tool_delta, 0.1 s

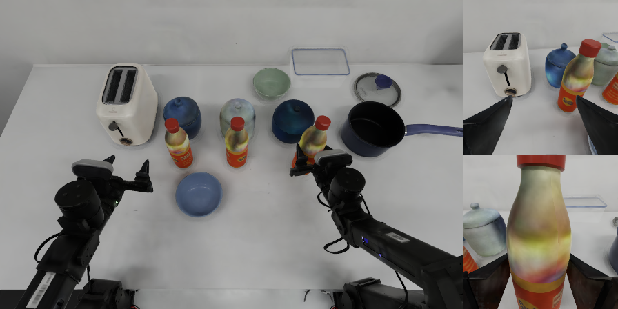R 216 641 343, -21 23 95, 98 8 20, 64. L -259 577 266, 13 38 92, 99 0 -14, 87. Camera 758, -1 90 44, 100 1 0

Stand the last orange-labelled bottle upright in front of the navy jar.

R515485508505517493484 L500500500500500500501
